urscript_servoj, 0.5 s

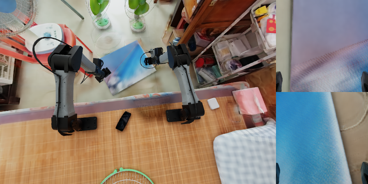R joints 6 178 106 14 -15 0, 535 -205 60, 48 30 -82, 23 -95 -21, 98. L joints -8 163 78 7 5 -43, 394 227 69, 19 -12 -98, 54 -81 20, 93. Camera 42 -13 920, 20 -6 -98, -9 -100 4
servoj([0.1002, 3.1110, 1.8561, 0.2413, -0.2589, -0.0062]) # right
rq_move(0) # right
servoj([-0.1432, 2.8525, 1.3582, 0.1281, 0.0865, -0.7517]) # left
rq_move(13) # left

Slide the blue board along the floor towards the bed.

servoj([0.0977, 3.1992, 1.9477, 0.2400, -0.2585, -0.0072]) # right
servoj([-0.1304, 2.9341, 1.3991, 0.1646, 0.0890, -0.7397]) # left
rq_move(0) # left
